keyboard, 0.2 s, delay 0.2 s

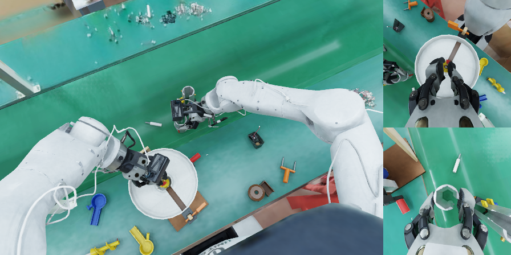R -44 842 315, -69 71 -13, -15 3 99, 54. L -93 694 77, 66 70 -28, -40 0 -92, 6. Camera 910, 0 95 33, 100 0 0

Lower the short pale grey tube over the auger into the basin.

R> d1 r19 s7 k5 e1 j1 x41 L> d1 r2 w1 z15
